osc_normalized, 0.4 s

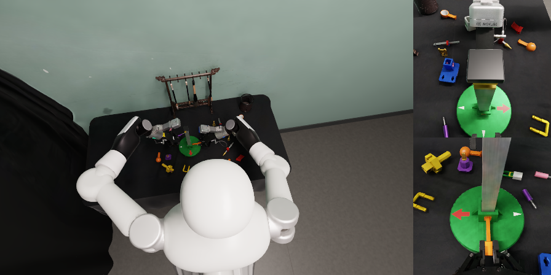R 514 31 42, -3 78 -62, 100 4 1, 11. L 504 163 129, 5 -57 -82, -100 -8 -1, 28. Camera -40 21 1267, 43 -2 -90, -10 -99 -2

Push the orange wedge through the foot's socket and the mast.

[-0.006, 0.096, 0.004, 0.000, 0.000, 0.000, 1.00, 0.000, 0.000, 0.000, 0.000, 0.000, 0.000, 0.16]
